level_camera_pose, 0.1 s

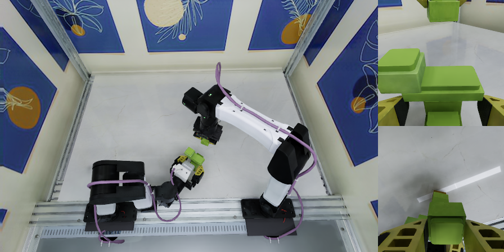R 57 687 345, -1 100 0, 91 1 -40, 31. L 10 760 280, 58 12 81, 81 1 -58, 63. Camera 851, -1 86 51, 100 1 0
R514672336499600500591501460031 L502690320558512581581501442063

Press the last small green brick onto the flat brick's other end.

R514669330496600502586505449018 L502690320558512581581501442055
